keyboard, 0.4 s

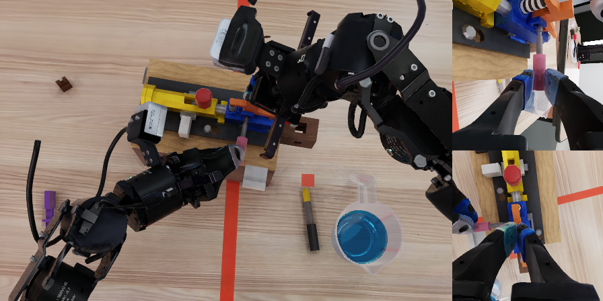R 30 601 217, -44 89 16, 33 -1 94, 0. L 11 647 157, 77 40 49, 51 -85 -11, 11. Camera 819, 0 97 24, 100 0 0

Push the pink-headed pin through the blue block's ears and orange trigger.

R> d1 f3 s1 L> a1 x11
